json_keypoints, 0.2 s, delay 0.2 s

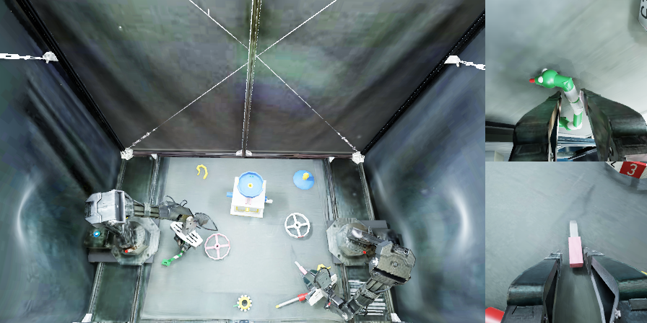R -130 -256 20, 65 52 -56, 62 -78 -1, 22. L -31 260 22, -40 13 -91, -61 -78 16, 19. Camera -230 48 1236, 46 -3 -89, 0 -100 3
{"right": {"points": [-207.9, -318.0, 86.9, -143.3, -239.3, 19.9, -117.1, -272.4, 19.6]}, "left": {"points": [17.3, 244.3, 130.9, -42.7, 245.0, 25.2, -18.9, 275.5, 19.1]}}

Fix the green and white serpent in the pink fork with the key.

{"right": {"points": [-204.0, -317.6, 84.7, -137.5, -241.0, 17.7, -113.3, -272.1, 17.8]}, "left": {"points": [17.2, 244.3, 130.8, -41.8, 246.5, 24.8, -19.8, 274.3, 19.2]}}
